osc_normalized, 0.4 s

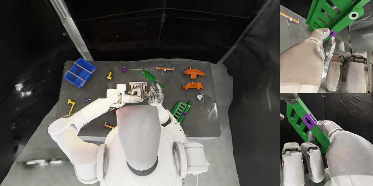R 430 -106 254, 61 7 79, -59 -62 51, 19, tips -45 -80 196, -43 -106 196, -25 -77 96, -5 -80 91, 13 -87 82. L 406 -52 287, 74 -66 13, -66 -68 30, 32, tips -47 74 196, -45 116 196, -25 77 98, -4 79 93, 14 85 83. Camera 47 2 1210, 32 -1 -95, -3 -100 0

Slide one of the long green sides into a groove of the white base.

[0.000, 0.000, 0.000, 0.000, 0.000, 0.000, 1.00, 0.000, 0.000, 0.000, 0.000, 0.000, 0.000, 0.000, 0.000, 0.000, 0.000, 0.000, 0.000, 0.000, 0.000, 0.000, -0.029, 0.028, -0.004, -0.001, -0.004, 0.002, 0.24, 0.000, 0.000, 0.000, 0.000, 0.000, 0.000, 0.000, 0.000, 0.000, 0.000, 0.000, 0.000, 0.000, 0.000, 0.000]
